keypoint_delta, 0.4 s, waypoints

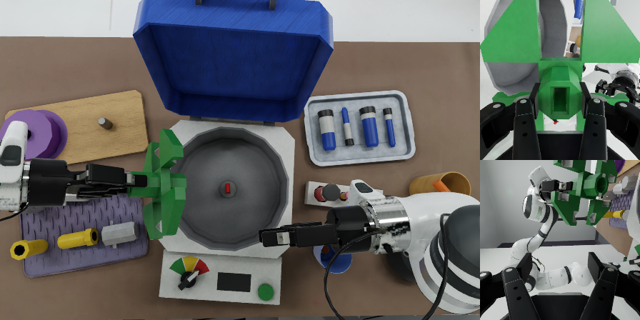R 47 510 -47, -100 1 -9, 1 100 -3, 74. L -175 562 43, 85 53 2, 52 -84 17, 45. Camera 851, 2 99 16, 100 -2 0

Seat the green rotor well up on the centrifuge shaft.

R506497505500502503497493510 L538494444501469503555407522
